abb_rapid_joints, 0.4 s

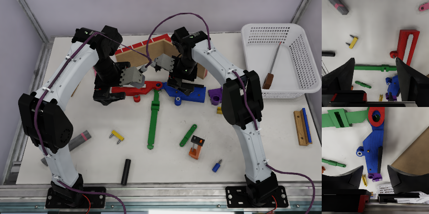R joints 27 132 121 -69 -10 -53, 417 -89 69, 7 22 -97, 99 -16 4, 81. L joints -22 107 105 -87 9 73, 319 188 171, -2 -16 -99, 100 -7 -1, 87. Camera -177 -14 929, 50 3 -87, 0 -100 -3
T_ROB_R: MoveAbsJ [27.1,132.4,121.2,-69.5,-9.6,-53.1], vmax, fine, tool0;
T_ROB_R: g_MoveTo 80.5;
T_ROB_L: MoveAbsJ [-21.6,107.2,105.5,-86.7,8.7,72.5], vmax, fine, tool0;
T_ROB_L: g_MoveTo 87.5;

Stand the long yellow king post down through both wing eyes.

T_ROB_R: MoveAbsJ [25.9,127.3,112.1,-74.4,-0.2,-52.8], vmax, fine, tool0;
T_ROB_R: g_MoveTo 79.7;
T_ROB_L: g_MoveTo 88.2;
